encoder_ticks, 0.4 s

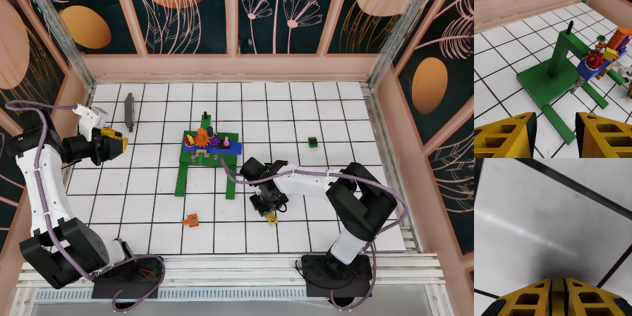R joints 48 97 51 -43 0 20, 183 -111 15, 1 0 -100, 45 -89 0, 9. L joints 28 74 72 -70 60 53, 281 290 283, 54 -70 -47, -68 -69 25, 29. Camera -167 -5 967, 49 -1 -87, -1 -100 1
2589,3150,2628,1556,2049,2271,9,2367,2887,2862,1255,2735,2651,29

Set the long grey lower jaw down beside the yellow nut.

2630,3087,2672,1448,2057,2123,0,2367,2887,2862,1255,2735,2651,29
